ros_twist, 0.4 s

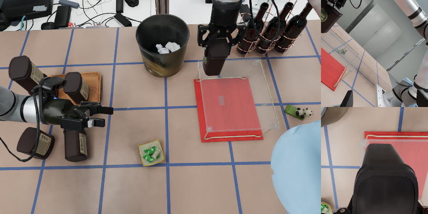R 632 -173 251, -26 0 -97, 3 -100 0, 71. L 401 158 282, -10 -99 -8, -70 1 71, 87. Camera 183 1 804, 42 3 -91, -1 -100 -4

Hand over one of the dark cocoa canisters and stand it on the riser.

right_twist: {linear: {x: 0.001, y: 0.000, z: -0.001}, angular: {x: 0.00, y: 0.00, z: 0.00}}
right_gripper: {position: 0.030}
left_twist: {linear: {x: -0.086, y: 0.022, z: -0.085}, angular: {x: 0.20, y: -0.74, z: -0.50}}
left_gripper: {position: 0.088}
